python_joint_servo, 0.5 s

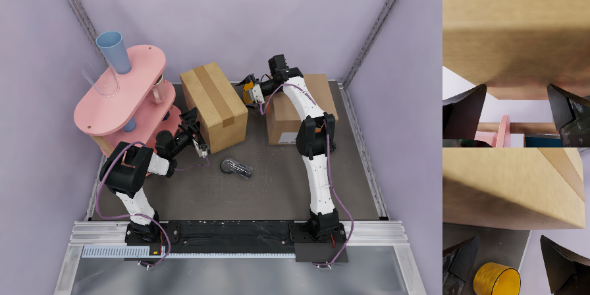R joints 14 141 139 -61 -64 -114, 522 -40 170, -3 92 -40, 61 33 72, 85. L joints -15 102 29 74 30 91, 417 141 158, 71 -70 0, 0 0 -100, 85. Camera -163 15 951, 49 3 -87, 0 -100 -3
right.servo_j([0.247, 2.469, 2.417, -1.059, -1.111, -1.985])
right.gripper.move(0.085)
left.servo_j([-0.268, 1.774, 0.498, 1.284, 0.516, 1.580])
left.gripper.move(0.085)

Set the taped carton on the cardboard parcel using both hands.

right.servo_j([0.246, 2.481, 2.436, -1.083, -1.120, -1.991])
left.servo_j([-0.265, 1.781, 0.487, 1.279, 0.503, 1.569])
